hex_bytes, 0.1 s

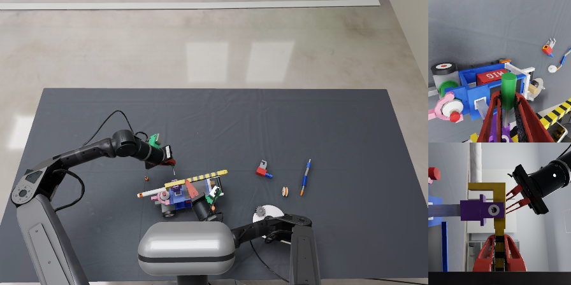R -78 978 324, -50 -2 87, 2 -100 -1, 12. L -138 978 401, 50 86 9, 84 -51 18, 12. Camera 1208, 2 89 45, 100 -2 0

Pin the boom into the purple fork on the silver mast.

7FC7F3800800800800FFF800800800800800800FFF
